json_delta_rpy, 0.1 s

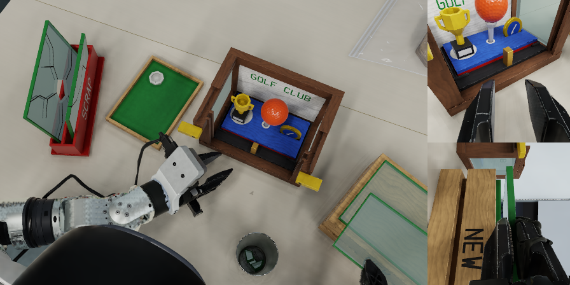R 238 -202 85, 82 57 -2, 1 1 100, 6. L 286 51 54, 83 -47 -29, -49 -87 0, 27. Camera 99 -34 681, 32 17 -93, 46 -89 0

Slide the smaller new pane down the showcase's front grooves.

{"right": {"position": {"x": -1.5, "y": 2.2, "z": 7.3}, "rotation": {"roll": 0.2, "pitch": 0.2, "yaw": 0.0}, "grip": 0.00}, "left": {"position": {"x": -12.6, "y": 15.4, "z": 9.6}, "rotation": {"roll": -1.3, "pitch": -2.0, "yaw": -5.4}, "grip": 0.33}}
